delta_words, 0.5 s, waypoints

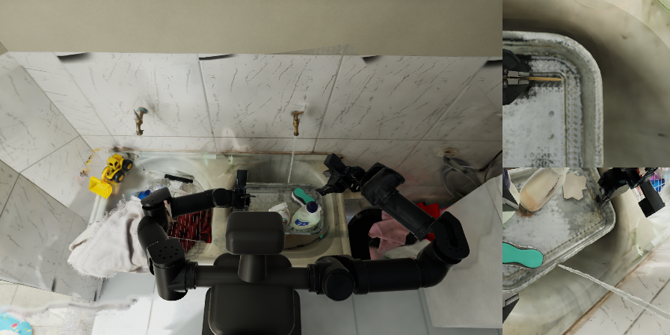R 282 1124 554, -53 79 32, 52 0 86, 79. L -46 1352 570, 3 94 33, 100 0 -8, 2. Camera 1326, 0 87 49, 100 0 0

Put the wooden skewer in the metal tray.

R right 0 open 1 L left 1 down 6 tipaway 0 close 2
